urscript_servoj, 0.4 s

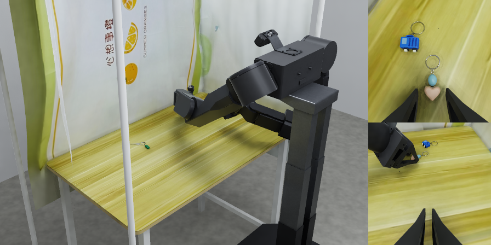R joints -1 7 30 -110 9 -41 61, 396 -144 80, 78 -14 -61, -19 -98 0, 9. L joints 52 11 -39 29 17 -34 -41, 576 -123 19, 26 -52 -82, -89 -46 1, 38. Camera -795 1345 1044, 61 -64 -47, -72 -69 0
servoj([-0.0098, 0.1187, 0.5307, -1.9285, 0.1568, -0.7130, 1.0611]) # right
rq_move(233) # right
servoj([0.9098, 0.1860, -0.6861, 0.4983, 0.3033, -0.5873, -0.7093]) # left
rq_move(159) # left

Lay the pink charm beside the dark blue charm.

rq_move(229) # right
servoj([0.8264, 0.0805, -0.6434, 0.8467, 0.4354, -0.5599, -0.9443]) # left
rq_move(157) # left
